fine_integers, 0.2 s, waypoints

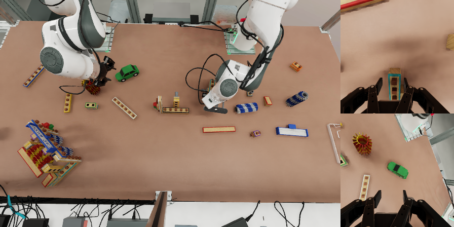R 403 -271 249, -45 11 -89, -76 47 44, 57. L 436 275 35, -27 6 -96, -16 -99 -2, 58. Camera 839 24 935, -32 0 -95, -1 100 0
40341,-27110,24905,13854,-23804,-4656,5729,43635,27495,3515,-30630,2474,4338,5818

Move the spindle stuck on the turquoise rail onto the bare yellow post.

40339,-27109,24900,13861,-23744,-4629,5748,43498,27178,1843,-30816,2324,4103,5851
